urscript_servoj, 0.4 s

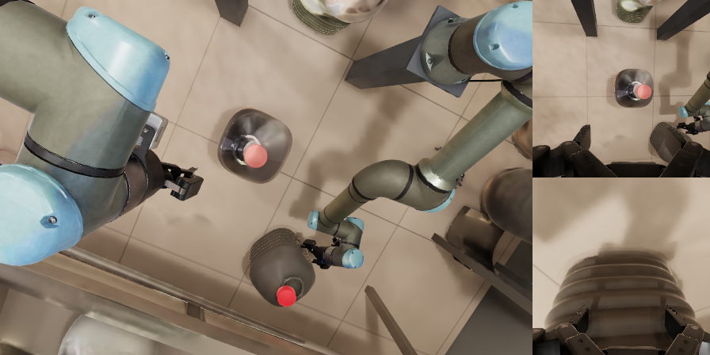R joints -86 36 10 -165 -106 33, -816 -432 160, -49 23 -84, -50 -86 5, 88. L joints 267 -95 101 -96 -84 -3, -461 170 988, 0 -12 -99, 0 -99 12, 87. Camera -314 85 1531, -18 -14 -97, 43 -90 5
servoj([-1.4933, 0.6323, 0.1698, -2.8814, -1.8528, 0.5679]) # right
rq_move(0) # right
servoj([4.6518, -1.6591, 1.7548, -1.6696, -1.4630, -0.0478]) # left
rq_move(2) # left

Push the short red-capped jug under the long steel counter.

servoj([-1.4997, 0.5888, 0.2275, -2.9059, -1.8502, 0.5620]) # right
